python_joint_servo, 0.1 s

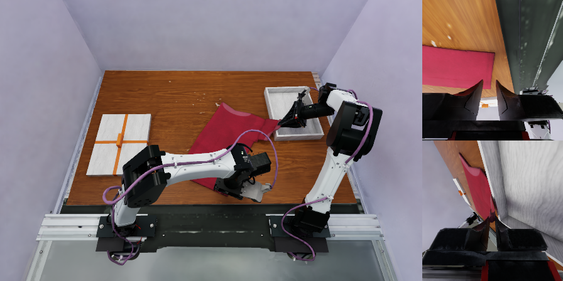R joints -16 129 94 -55 -50 2, 408 -291 69, 23 73 -64, -20 -61 -77, 11. L joints -73 117 92 -66 -1 38, 134 -25 69, 2 1 -100, -94 34 -1, 30. Camera -118 20 844, 49 -1 -87, 0 -100 2
right.servo_j([-0.285, 2.247, 1.644, -0.963, -0.876, 0.026])
right.gripper.move(0.011)
left.servo_j([-1.275, 2.050, 1.606, -1.153, -0.024, 0.664])
left.gripper.move(0.030)

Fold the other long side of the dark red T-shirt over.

right.gripper.move(0.000)
left.servo_j([-1.278, 2.078, 1.575, -1.107, -0.009, 0.673])
